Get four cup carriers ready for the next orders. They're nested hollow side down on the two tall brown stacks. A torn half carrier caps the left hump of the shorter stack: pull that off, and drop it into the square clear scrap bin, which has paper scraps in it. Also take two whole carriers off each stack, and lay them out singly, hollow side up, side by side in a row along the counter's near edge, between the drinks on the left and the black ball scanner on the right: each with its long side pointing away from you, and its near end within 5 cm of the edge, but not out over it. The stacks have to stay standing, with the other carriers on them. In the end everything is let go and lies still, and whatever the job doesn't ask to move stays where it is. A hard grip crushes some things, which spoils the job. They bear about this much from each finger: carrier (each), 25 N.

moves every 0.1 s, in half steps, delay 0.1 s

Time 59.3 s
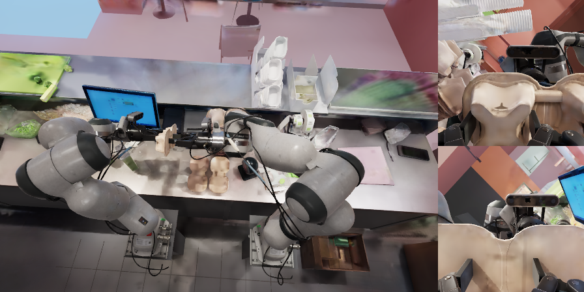C562 R451713370400500506505571571072e571636293 L451724380600500494496429430066e405637306

R497502500500500500481
R493504502500500500481
R490504503500500500484
R488504503499500502495
R479504504
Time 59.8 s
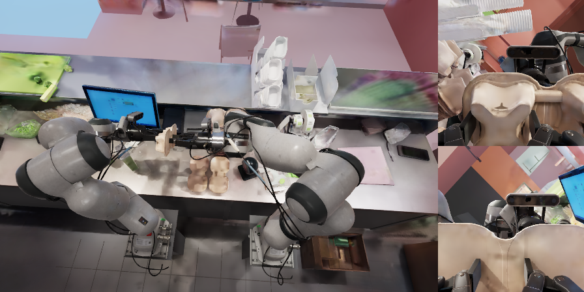C562 R451713370400500506504571571053e571636293 L451724380600500494496429430066e405637306

R472504506
R461504508 L502500501
R454504507 L503500500
R451504507 L504500501
R449504506 L506500499
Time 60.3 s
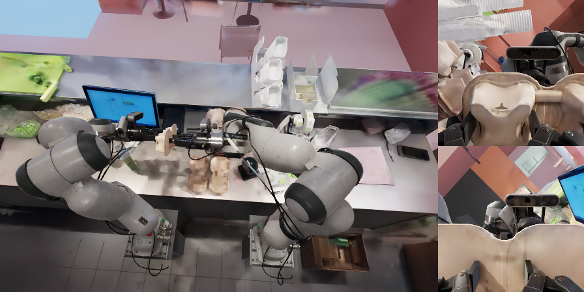C562 R449713370400500507505571570053e570636293 L451724380600500494496429430066e405637306

R449504506 L507500501
R448502505 L507500501
R449502503 L507500501
R449500503 L509500502
R453500502 L511500499
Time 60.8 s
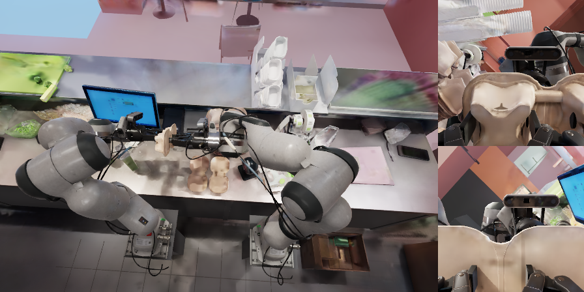C562 R446714371400500508505572570053e568636294 L451724380600500495496429430066e405637306

R454500500 L513500500
R456500501 L514502498
R457500500 L514502498
R457500500 L514502498
R457500500 L514502498
R457500500 L514502498
R457500500 L514502498
R479500501500498500500 L508500499500502500515
R499498502500500500500 L500500500500500500515
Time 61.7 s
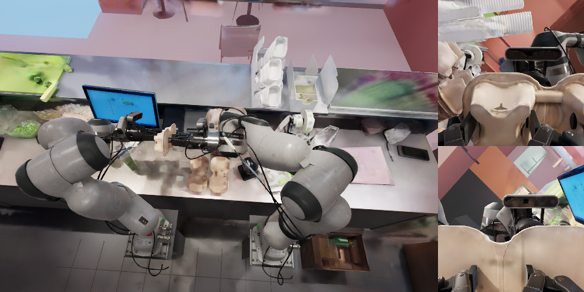C562 R446714371400500508505572570053e568636294 L451724380600500495496429430068e405637306

R517500501501500498500 L484500501500500500513
R534500499501498496500 L466500504
R549528495508490476500 L446488521496492512500
R557552491515482458500 L430480541490484525500
R539582490519476444500 L448454573486476545500
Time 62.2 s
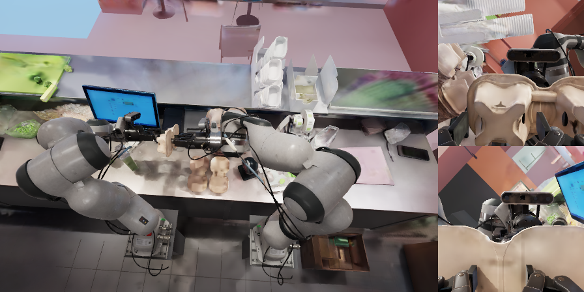C562 R451718370401509505510568573053e569636293 L446725383600503499502428431082e404638302

R516600489520472435500 L474424599483468555500
R493616492521470430500 L504398612482462562500
R478626496521468428500 L520390614481458564500
R469636501522468426500 L548412604480456565500
R465646503522468426500 L570440595478454567500
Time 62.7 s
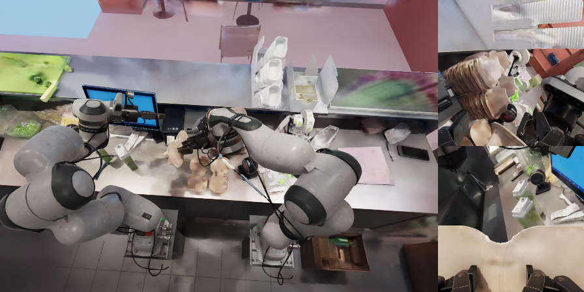C562 R456737367414551492522548585053e567636294 L448711404589541518544429445082e401639283

R462650503522468426500 L597482571477454568500
R464652505522470426500 L615510551476456567500
R464652505522470426500 L621532531476454567500
R465652506521470428500 L621544521477454566500
R465652506521472428500 L618550518478452567500
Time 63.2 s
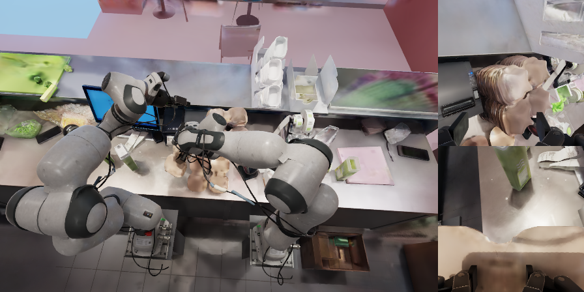C562 R454762365451587490520523595053e553640303 L472711411556578529582451472082e412638278

R468654508521472428500 L620550522480452565500
R470654512523472429500 L623546528480452565500
R475654513524474427500 L628542531480452565500
R482616514515482445500 L628540531478454561500
R488576519507490465500e422556525 L626534537479456557500
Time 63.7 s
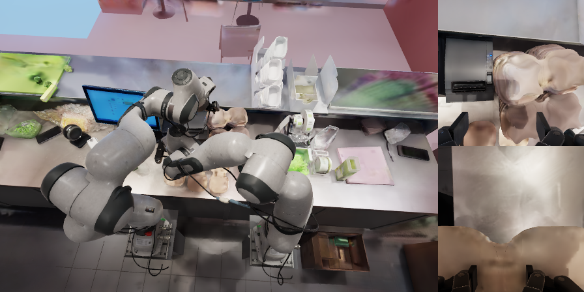C562 R449785363491600499508502600053e537648310 L495722407508596527600492501082e428637289

R498542522503496480500 L588520543485468536500
R507520523501500486500 L553508549491478515500
R512512517500500487500 L517502546495486504500
R514514511500500487500 L495494536498492503500
R509516507500500490500 L490488523500494503500
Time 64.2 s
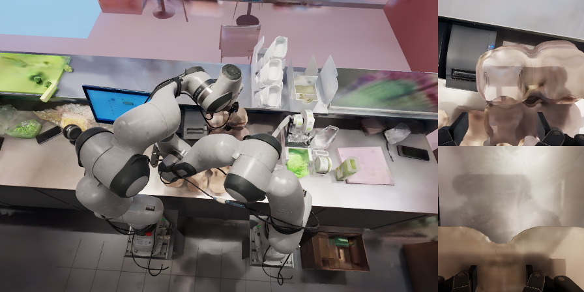C562 R448788365497600500506500600053e530652312 L507726411491598519599506513082e434637309

R503518502499500494500 L495484513
R501514498 L498488509
R500508497 L499494507
L499502504
R500496497 L500506503
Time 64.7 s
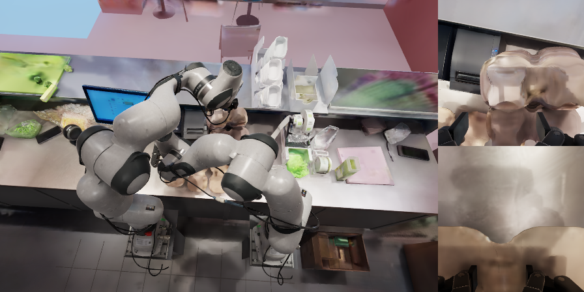C562 R449791366500600500506500600053e528654313 L506724413489597520599507515082e434638311

R500494497 L499506502
R500494497
R501496498
R502496497
R504496498
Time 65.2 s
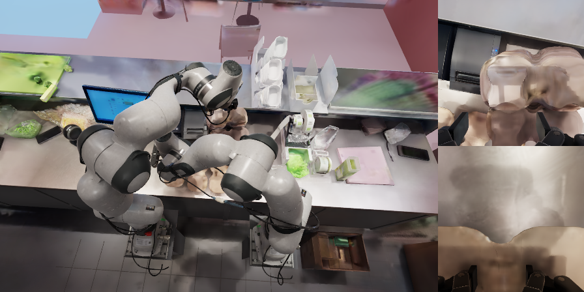C562 R449791366499600500506500600053e528654313 L506724413489597520599508515082e434638311

R502496497
R502496497
R502496497
R502496497
R502496497
R502498497
R502500497
R502500497
R502502497
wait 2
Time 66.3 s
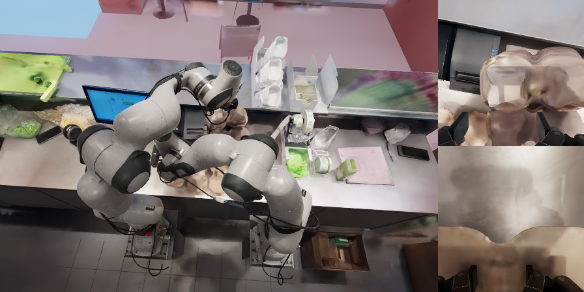C562 R449790366500600500506500600053e528654313 L506724413489597520599508515082e434638311

hold
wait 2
R497516500 L496522518
R497534500 L493544538
R494536501 L492548539
R490546503 L492566537
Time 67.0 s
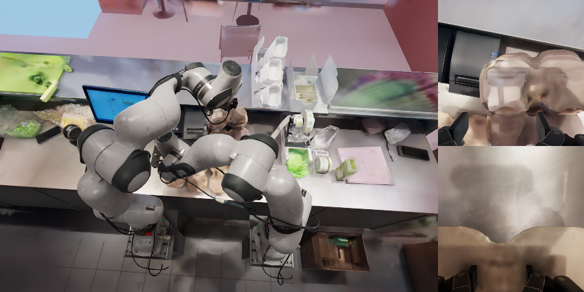C562 R450792365501600499506501600053e528654313 L505727417490597521599507515082e434638314

R485554506 L494576533496500499500
R484558508 L495580526
R482558506 L494578521
R482546506 L497558513
R481540505 L498544509
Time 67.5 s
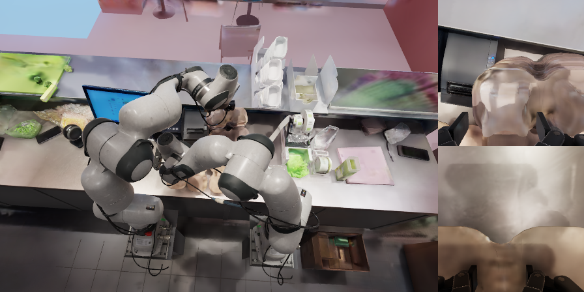C562 R451798365501600499506500600053e526656314 L504738420490598519599507513082e434640320

R479536507 L498536506
R479530507 L498526506502496501484
R479526507 L498520503502496501484
R479522507 L499516502502496501487
R478518508 L499514502
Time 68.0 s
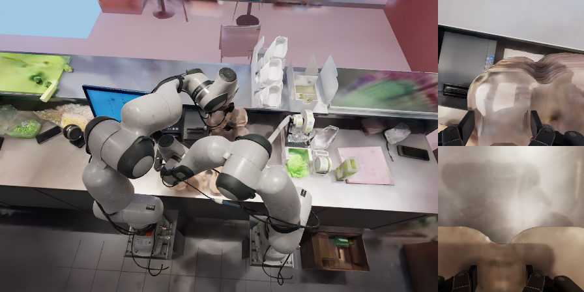C562 R451801365501600500506500600053e524658315 L504741421490598520599507514065e435641322

R478518508 L499514502
R481516508 L500514500
R485514506 L500514500
R491508505 L503510500
R496502505 L503506500
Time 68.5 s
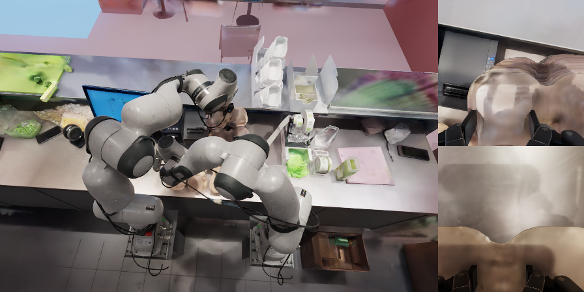C562 R448803365500600500507500600053e523659315 L504742421489597520599508515065e435641322

hold
R502496501
R504504501 L500506503
R504514498 L499514504
R504518498 L500522503
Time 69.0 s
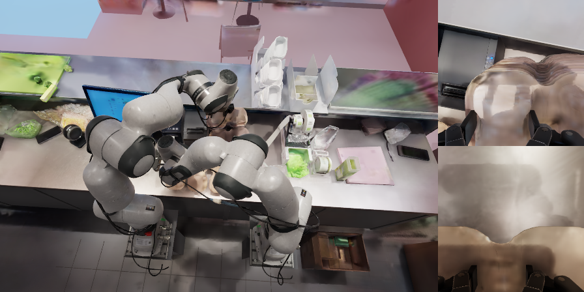C562 R448804366499600500506500600053e522660316 L504744422489597520599508515065e435641323

R502518497 L500526500
R502514497 L501526496
R501510498 L502528494
R500508500 L502532494
R500508500 L503538492
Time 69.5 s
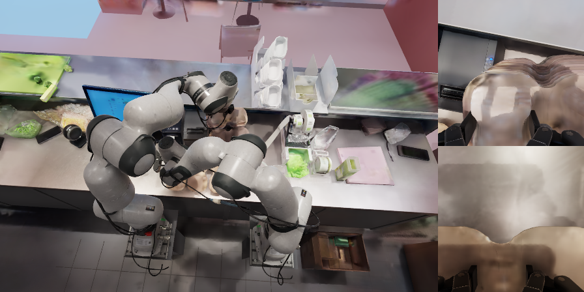C562 R448806366499600500506500600053e521661317 L504745422489597521598508515066e435641323

R500506500 L503538492
R500506500 L503538492
R500504500 L503538492
R500504500 L503538492494502498500
R500504500 L502538491494502498500
R500504500 L503538492494502498500
L502538491494502498500
L503538492494502498500
L503538492494502498500
L503538492494502498500
L503538492494502498500
L503538492494502498500
L503538492494502498500
R500500500500500500529 L501516496494502498500
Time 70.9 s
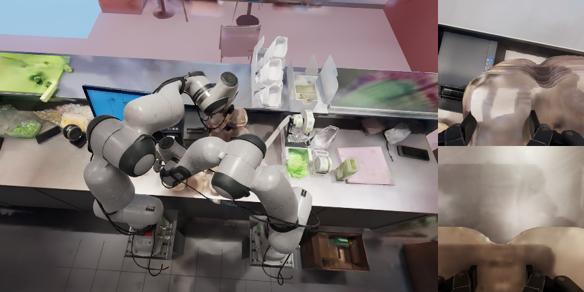C562 R448807366499600500506500600053e521662317 L504745422488597522598509515066e435641323

R500498500500500500529 L501496498494502498500
R501476496500500500526 L501486496494502498500
R501450493500500500516 L502476494494502498500
R503418490499502502506 L505460491494502498500
R508392483496504505500 L505446487
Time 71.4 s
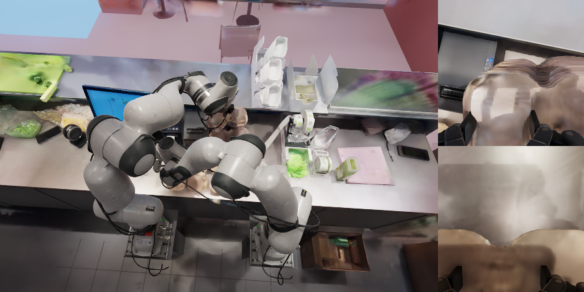C562 R447805366498600500506500600083e523660316 L504744422489597521598508516066e435641323

R528368474490510520500 L505426481
R550358465484516533500 L504412475
R585360460480520545500 L499392469500512487500
R608366460482520549500 L494376462505522474500
R624376458483520550500 L451384462512532459500
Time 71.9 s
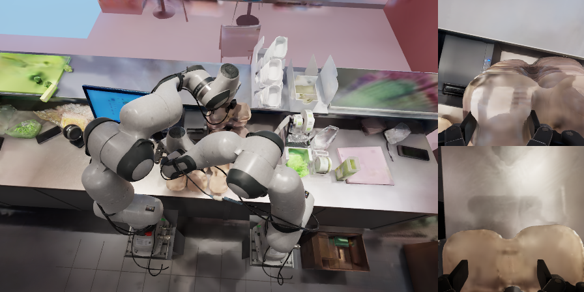C562 R449786364474596492516513598083e536649312 L508730421496598521599501512066e433639315

R628382453485520552500 L408400461519538446500
R623386449487520553490 L369440464523538444500
R593414456492512537490 L382472466521528460500
R586410448489510537493 L386494464521528460500
R555432452490506525500 L433504466515524471500
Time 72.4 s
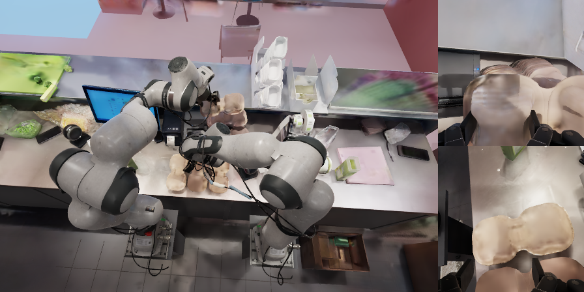C562 R466770362446584490523526594072e556639302 L490717419531591528595470491066e426636293

R560418456487508536500 L429504467517528462500
R545432462489506527500 L450502473515522471500
R557414463486508537500 L428498475518530461500
R558392464483512548500 L411496471521536450500
R563370465481516556500 L393492468525542438500
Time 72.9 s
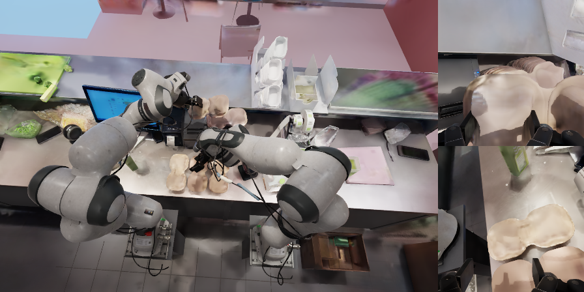C562 R475761359431572489525537590072e568636292 L475719417555578529583451475066e417636286

R552352475481518564500 L385492449526546434500
R539342480482520565500 L392488436529548431500
R511342489481520566500e574510415 L419488412530548429500
R491346495481518566500e554510438 L442488399531546428500
R471356505481518564500 L472496387531544428500
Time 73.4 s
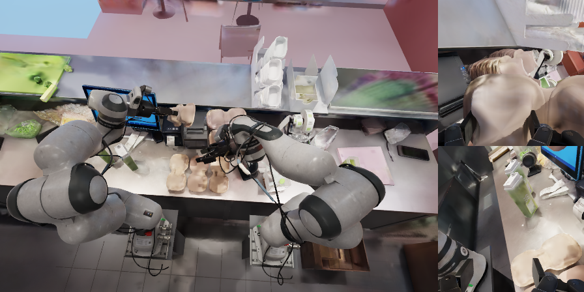C562 R480737363409541496521555581072e579636282 L452722404588545516546428449066e407637288

R458368515481516564500 L493502383531542428500
R444378523481516564500 L508504389529540434500
R437384529481516564500 L514506397528536438500
R404420522486510545500 L513502441520524458500
R377452511492502527500 L510498480514512475500
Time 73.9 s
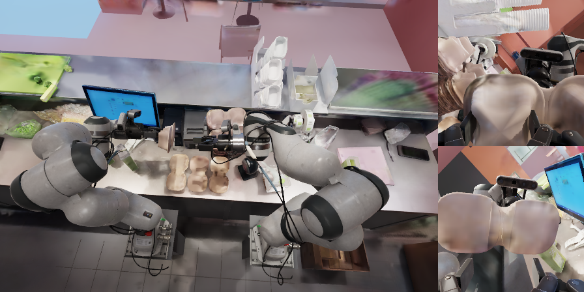C562 R471716370400505509510569572072e579636283 L450725379600506495501426433066e406637300

R369474499496494512500 L508492506511504486500
R372486494498492506500 L503480515510502490500
R413492498498494503500 L499472517511500493500
R450494499 L498472516509500495500
R478490498 L500478513506500495500
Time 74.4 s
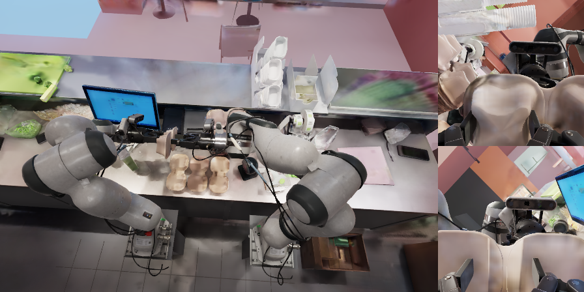C562 R452715370400500507505571571072e571635292 L451726379600502494497428431066e408637308

R491486495 L502486507
R493482492 L503494502
R495484491
R497488490
R501490493
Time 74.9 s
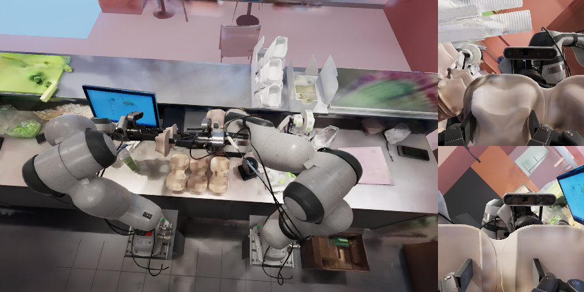C562 R450714370400500506505570571072e570636293 L451723380600500494495429429066e408637308

R504492495
R505494496
R505496496
R505500496
R504502495
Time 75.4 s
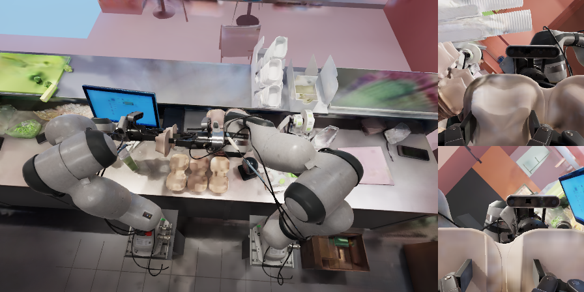C562 R450713370400499507504571571072e570636293 L451724380600500494496429430066e409637309

R504504495
R502504497
hold
hold
hold
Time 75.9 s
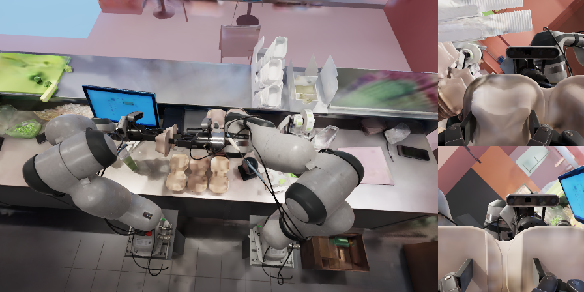C562 R451713370400500507504571570072e571636293 L451724380600500494496429430066e409637309

hold
R496504499500500500481
R493508499500500500481
R490508500500500500484
R487506500500500500495
R479506504
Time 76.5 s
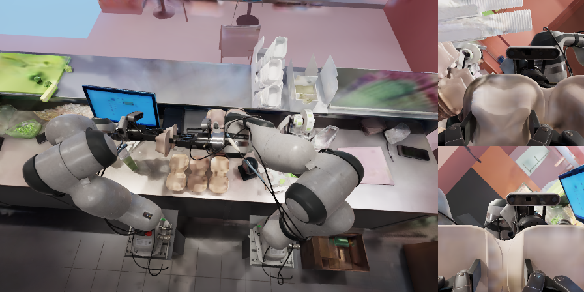C562 R451714369400500506504571570053e570636293 L451724380600500494495429430066e409637309

R471506505
R461506505 L501500498
R454506507 L503500500
R449506506
R449504506 L504502501
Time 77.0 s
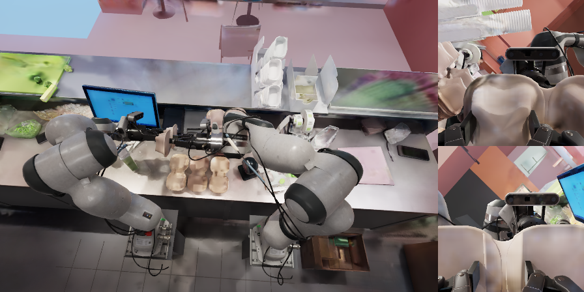C562 R449714370400500508505572569053e570636293 L451724380600500493495429430066e409637309

R448504505 L506502499
R449502503 L507502501
R449502503 L507504501
R448502502504496501500 L510504500
R450502502504496501500 L510504500
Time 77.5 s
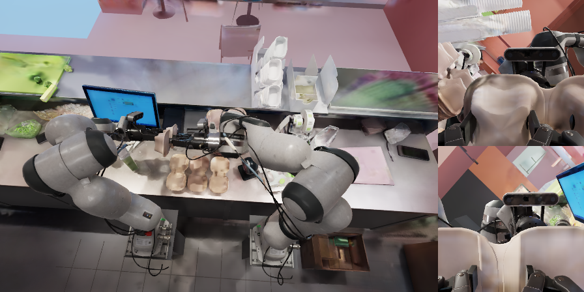C562 R446714370400500508506572569053e568636294 L451723380600500494495429430066e409637309

R452502500504496501500 L511504499
R454502500504496501500 L511504499
R454502500504496501500 L512504497
R454502500504496501500 L512504497
R454502500504496501500 L512504497
R454502500504496501500 L512504497
R454502500504496501500 L512504497
R477500500502498501500 L506502499500500500516
R500498500500500500500 L500500500500500500516
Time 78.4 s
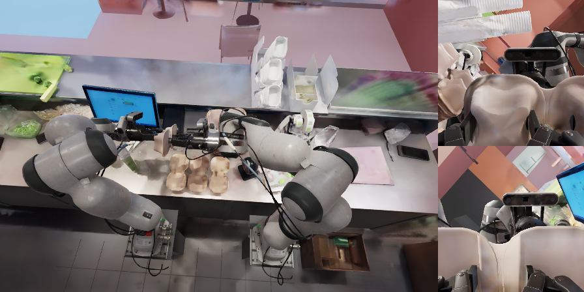C562 R446714370400500508506572569053e568636294 L451723380600499494495429430068e408637309

R517500501501500498500 L484500501500500500514
R536500500501498496500 L466500501500500500505
R538528497507490478500 L432498506500500510500
R535556494514482460500 L400496511501500521500
R502584494521476443500 L364484515502502540500
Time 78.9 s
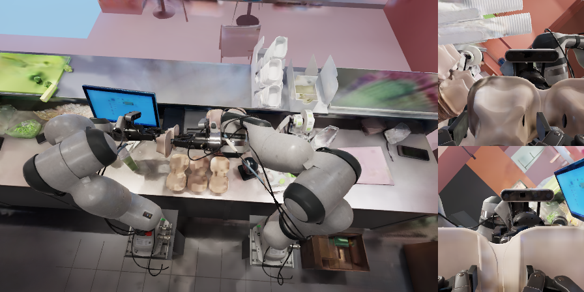C562 R450718369401509505510570571053e569636293 L446723381600502495498430429082e408637308

R471600498525472436500 L340468523501502551500
R442612500526468431500 L328452528500500561500
R422626503524466427500 L325446533502498565500
R412638505525466426500 L325444533501498567500
R410646508523466424500 L325448533501498567500
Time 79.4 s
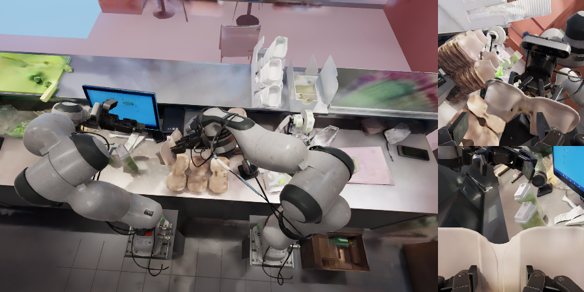C562 R445738367417556492523547585053e561637297 L414716387592538495522436426082e405637302

R410650511522466426500 L333456532499498563500
R412650512522466426500 L343462532499498560500
R413652514523468429500 L389478522497496543500
R415654515523468429500 L429494513495496529500
R418656514523470429500 L459506506493498515500
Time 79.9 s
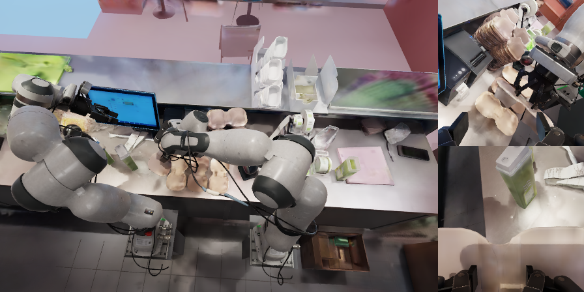C562 R433758365451586490521523595053e544644306 L394708391580560497538446425082e405637301

R422658518522470426500 L473512502494498511500
R429658516519470424500 L477512500493498509500
R436654521519470424500 L478508498494498508500
R456620524514480443500 L481504498497498508500
R473586528508488463500 L486502499
